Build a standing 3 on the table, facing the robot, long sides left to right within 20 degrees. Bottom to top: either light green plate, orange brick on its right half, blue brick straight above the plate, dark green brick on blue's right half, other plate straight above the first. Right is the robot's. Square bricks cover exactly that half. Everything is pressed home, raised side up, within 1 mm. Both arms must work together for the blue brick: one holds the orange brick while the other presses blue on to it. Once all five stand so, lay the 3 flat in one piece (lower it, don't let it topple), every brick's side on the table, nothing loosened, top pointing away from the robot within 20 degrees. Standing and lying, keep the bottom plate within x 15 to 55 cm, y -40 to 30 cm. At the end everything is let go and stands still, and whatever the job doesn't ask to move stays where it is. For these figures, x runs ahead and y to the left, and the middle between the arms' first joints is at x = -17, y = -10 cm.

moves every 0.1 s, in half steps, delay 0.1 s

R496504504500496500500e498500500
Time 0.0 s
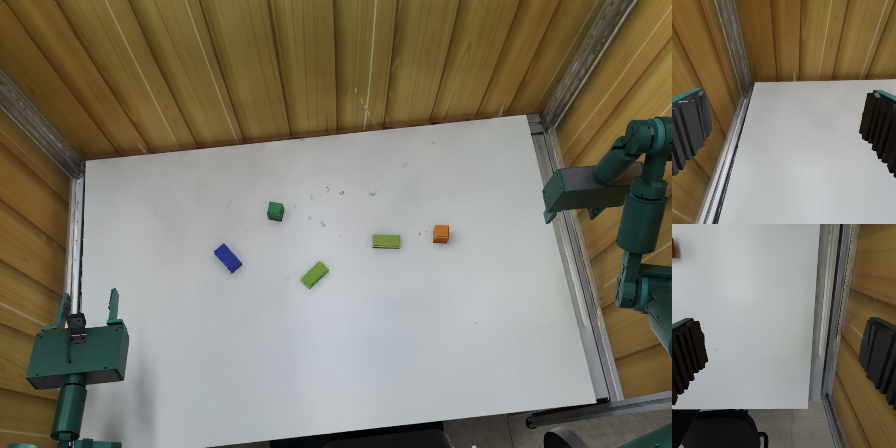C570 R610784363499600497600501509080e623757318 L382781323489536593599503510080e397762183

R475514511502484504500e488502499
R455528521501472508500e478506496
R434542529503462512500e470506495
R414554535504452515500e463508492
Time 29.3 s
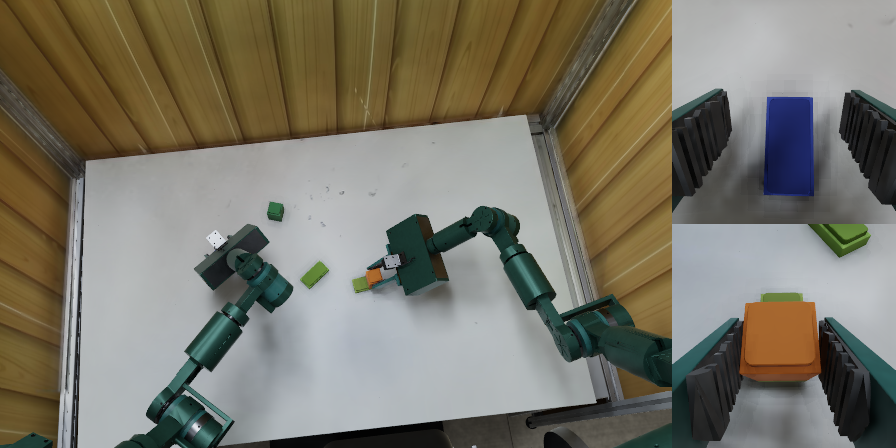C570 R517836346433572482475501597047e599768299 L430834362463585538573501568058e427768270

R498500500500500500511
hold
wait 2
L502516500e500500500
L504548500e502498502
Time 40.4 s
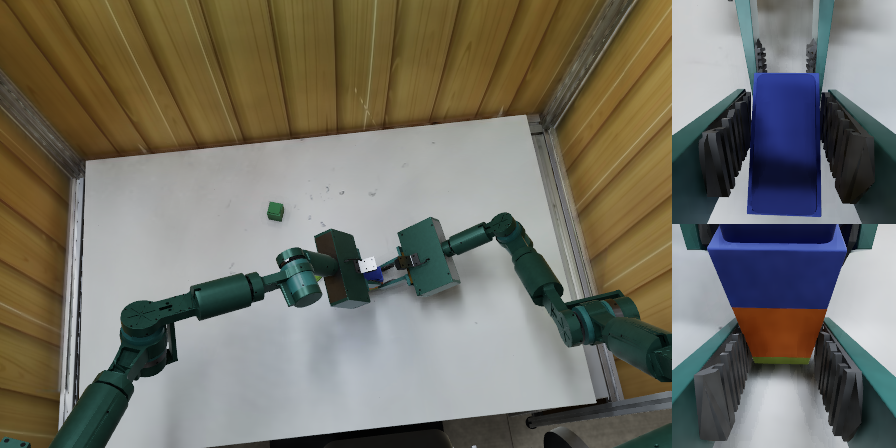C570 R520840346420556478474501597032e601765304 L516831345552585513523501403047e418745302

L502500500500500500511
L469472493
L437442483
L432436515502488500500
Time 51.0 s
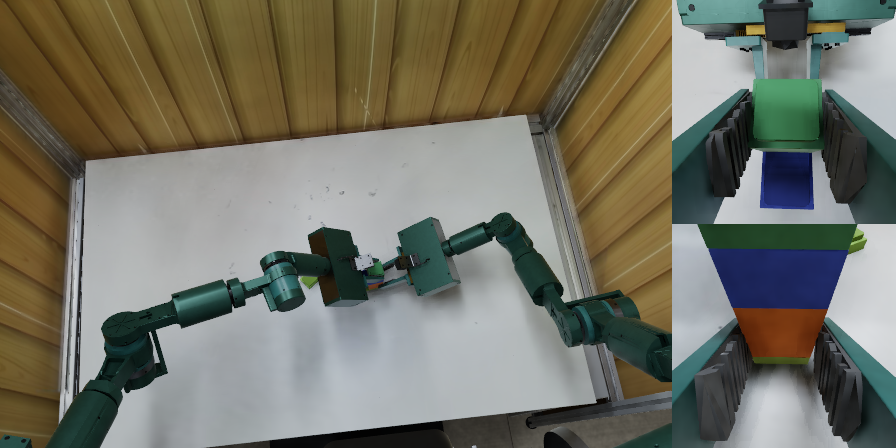C570 R520840346420556478474500597032e601765304 L518822345563576516524501403032e411751298

hold
L498504498
L500500500500500500527
L500498502500500500527
L500500500500500500523
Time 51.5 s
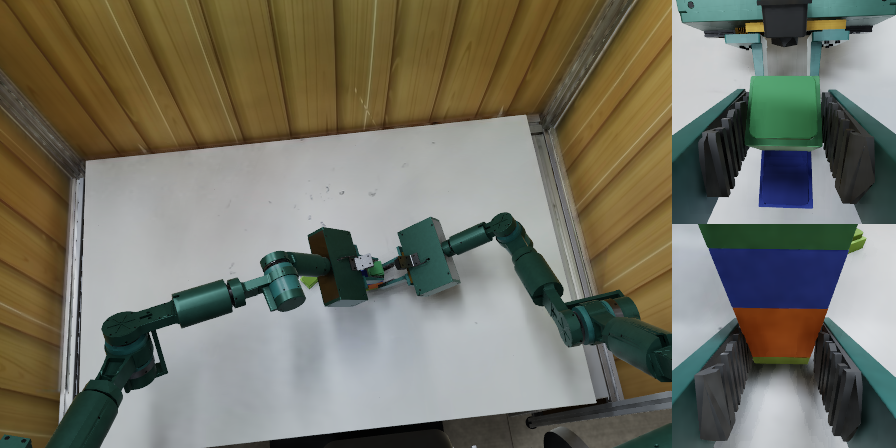C570 R519840346420556478474501597032e601765304 L518822345562577516524501403047e410751298

L500500498500500500511
L475476493
L449452488
L439444503498488504500
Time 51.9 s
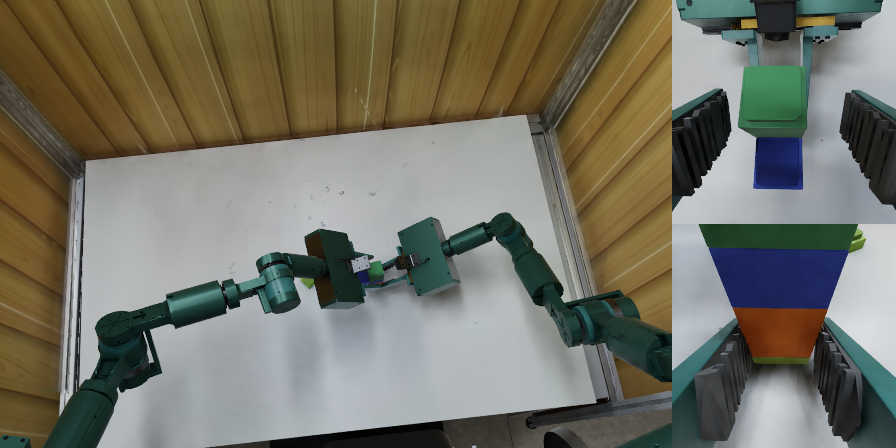C570 R519840346420556478474501597032e601765304 L513818343562577516523501403058e406750299

L444444516495478510500
L448442518497476512500
L447440520497476510500
L470466513497486506500
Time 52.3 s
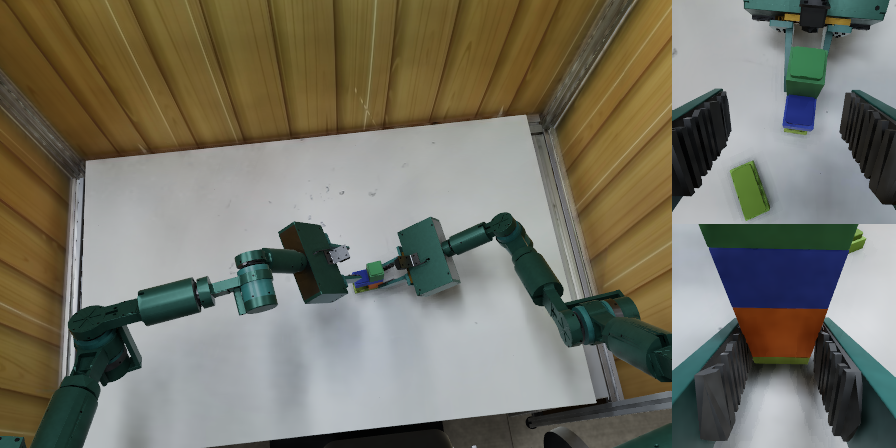C570 R519840346420556478474501597032e601765304 L501806346553582523540499408058e398748301

L491492505
hold
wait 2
L497514512500494500500e507512491
L486552537500478504500e526540467
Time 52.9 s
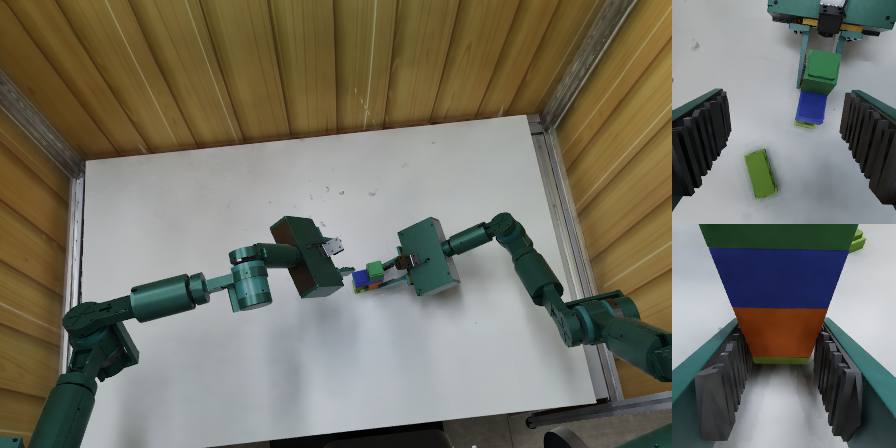C570 R519840346420556478474501597032e601765304 L500805348552582524543500410058e399750299

L463604546495462510500e549566439
L441646524488456515500e557576418
L433654491486462519500e553566417
L450610474488476515500e537542442
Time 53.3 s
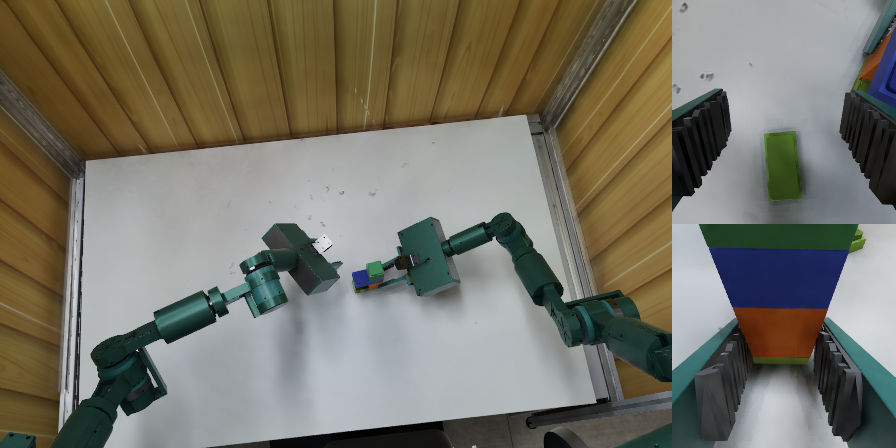C570 R519840346420556478474501597032e601765304 L488832354534588532567501426058e406760288

L482544484493490505500e517516476
L498506496
hold
hold
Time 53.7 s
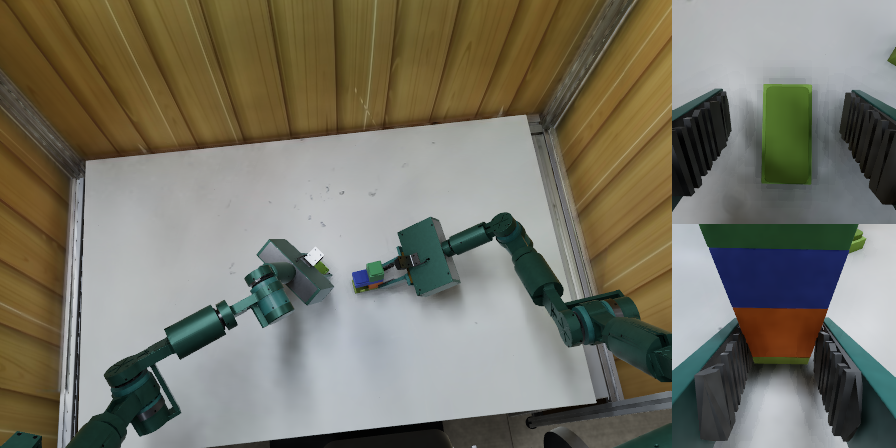C570 R519840346420556478474501597032e601765304 L486838352531590531570500429058e410764283

hold
R500500500500500500527
R500500500500500500527
R500498500500500500522
R500500500500500500511
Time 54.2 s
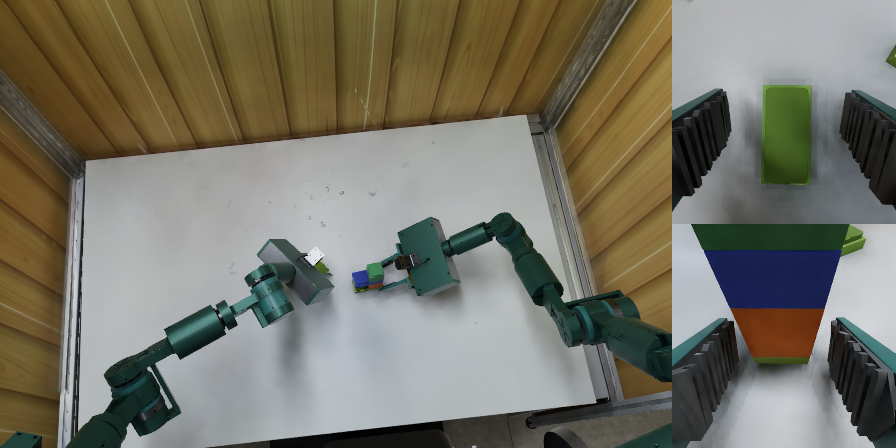C570 R519840346420556478474501597057e601766304 L486838352531590531570500429058e410764283

R502472500500502500500
R504444500500504500500
R506436499
R506438497500502500500
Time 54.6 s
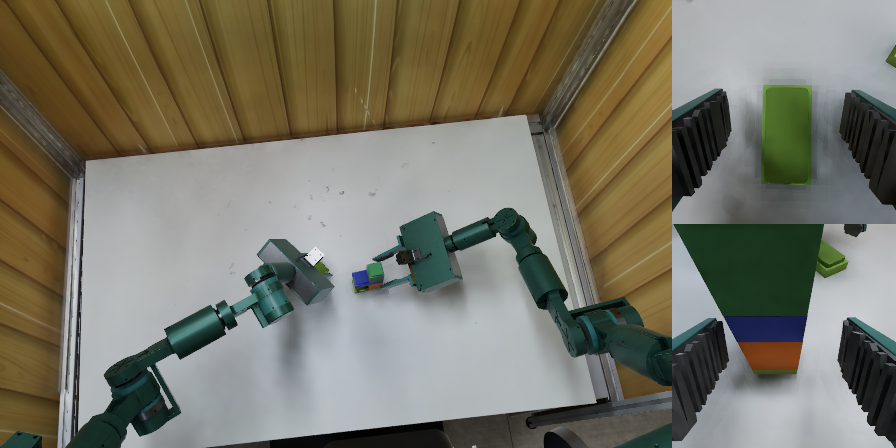C570 R520829347420556481477501597058e604769300 L486838352531590531570500429058e410764283

R504464498
R500494496
hold
hold
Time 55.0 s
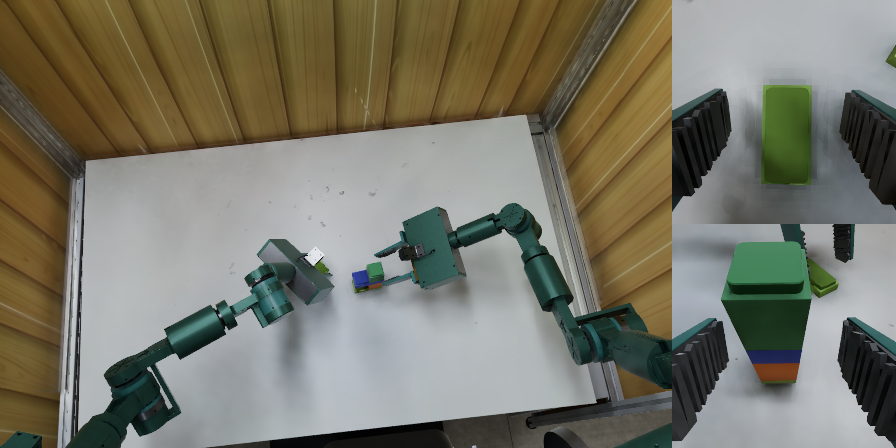C570 R520826347419556481478501597058e605770298 L486838352531590531571500429058e410764283

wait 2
L500512500e504500498
L500532500e509502495
L500536500e511504493
L500518498e506502497
